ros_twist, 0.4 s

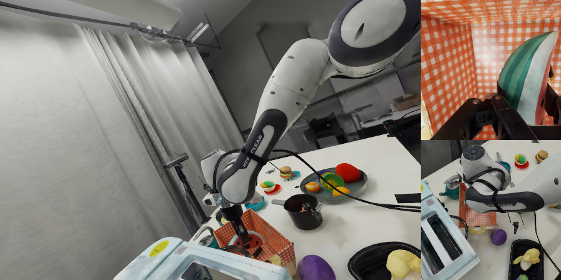R 762 51 56, 13 -2 -99, -76 64 -11, 44. Camera 343 449 469, 66 -75 -6, -69 -58 -44

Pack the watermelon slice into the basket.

twist: {linear: {x: 0.001, y: 0.000, z: 0.002}, angular: {x: 0.00, y: 0.00, z: -0.01}}
gripper: {position: 0.004}
